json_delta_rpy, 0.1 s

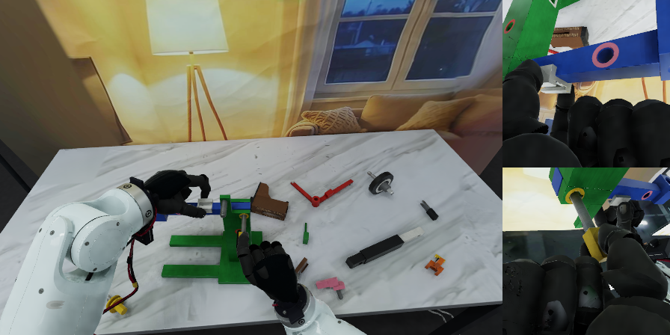R 363 12 222, 55 83 8, -3 12 -99, 13, tips 20 -134 198, 28 -140 193, -1 -111 118, 8 -116 107, 22 -114 97. L 450 98 233, -2 -69 -72, 100 -2 -1, 26, tips -13 137 198, -3 162 190, -10 125 107, -2 127 93, 8 125 80. Camera 77 -4 704, 72 -1 -70, -4 -100 -2

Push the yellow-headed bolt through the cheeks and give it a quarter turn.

{"right": {"position": {"x": 6.1, "y": 0.1, "z": 0.1}, "grip": 0.00}, "left": {"grip": 0.00}}
